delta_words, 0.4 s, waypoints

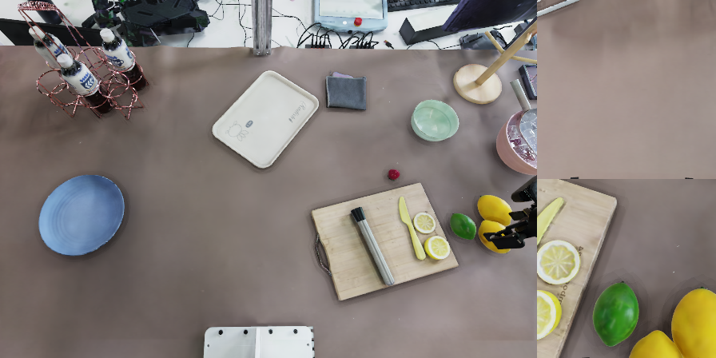R 578 718 142, -6 99 14, 83 -3 56, 88. L -872 566 205, 0 100 6, 100 0 4, 88. Camera 816, 1 94 35, 100 -1 0

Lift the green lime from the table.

R left 20 down 2 near 15 ccw 2 tipleft 2
